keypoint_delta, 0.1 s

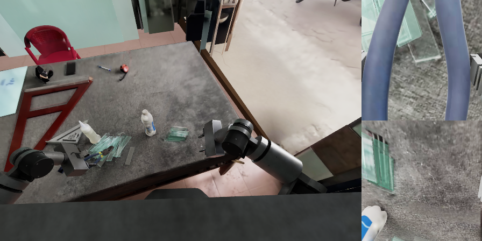R 110 698 328, -34 91 22, 3 24 -97, 63. L -433 762 266, 23 93 29, 64 8 -76, 55. Base. Camera 849, 1 83 55, 100 -2 0

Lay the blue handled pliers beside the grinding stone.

R480501493492498497492497506 L547494517478497526539501470 B500500500
